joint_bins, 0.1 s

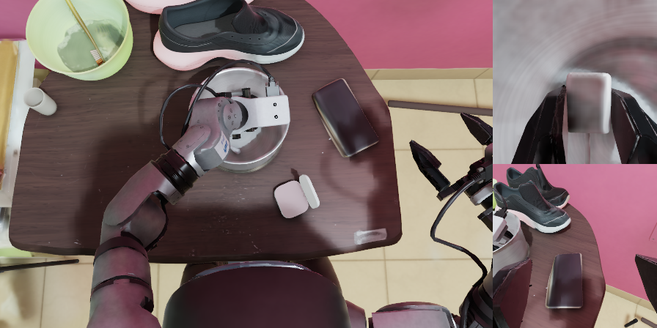R joints 8 -28 -54 -33 28 49 61, 236 -273 209, 87 39 -29, 40 -91 -2, 80. L joints -60 19 -55 24 9 37 -43, 351 -28 27, 31 -43 -85, -94 -2 -33, 30. Camera 111 12 743, 19 -2 -98, -9 -100 0

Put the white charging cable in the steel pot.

128 128 128 128 128 128 128 255 128 129 128 129 128 126 127 135
